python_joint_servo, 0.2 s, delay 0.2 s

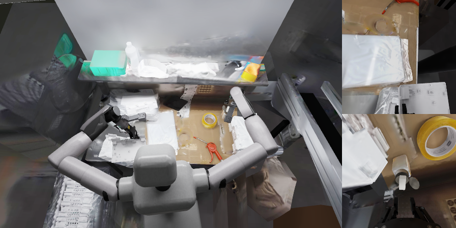R joints 103 68 -109 -75 -30 -49 58, 506 -484 180, 30 -15 -94, 47 88 1, 24. L joints -96 58 103 -102 -39 37 -72, 353 152 168, -20 -39 -90, -98 2 21, 7. Camera -150 -37 1337, 48 -3 -88, -10 -99 -2
right.servo_j([1.791, 1.186, -1.894, -1.315, -0.522, -0.855, 1.015])
right.gripper.move(0.024)
left.servo_j([-1.677, 1.018, 1.802, -1.787, -0.688, 0.654, -1.253])
left.gripper.move(0.007)

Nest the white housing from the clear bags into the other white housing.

right.gripper.move(0.025)
left.servo_j([-1.727, 1.034, 1.914, -1.749, -0.602, 0.463, -1.332])
left.gripper.move(0.000)
